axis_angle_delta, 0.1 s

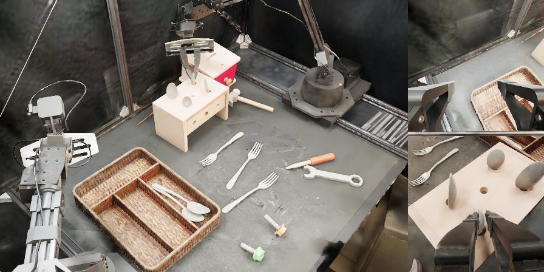R 275 -145 157, -67 56 -49, 65 76 -2, 6. L 229 330 220, 66 -38 -65, -50 -87 0, 60. Camera -464 611 917, 49 -53 -69, -74 -67 0

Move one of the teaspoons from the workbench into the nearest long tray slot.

right position: 0.4 0.1 4.0; rotation: 0.31 -0.89 -0.33 1.7; gripper: 0.0
left position: 0.0 0.0 0.0; rotation: -0.21 0.66 0.72 0.1
